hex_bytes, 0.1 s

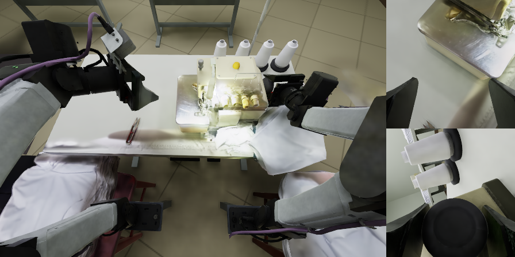R 273 463 392, -9 43 90, 0 90 -44, 64. L -139 343 289, 75 43 50, 56 -3 -83, 86. Camera 554, -2 91 41, 100 2 0

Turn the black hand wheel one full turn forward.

7FE81180273B801813BBD80080080080080080000E
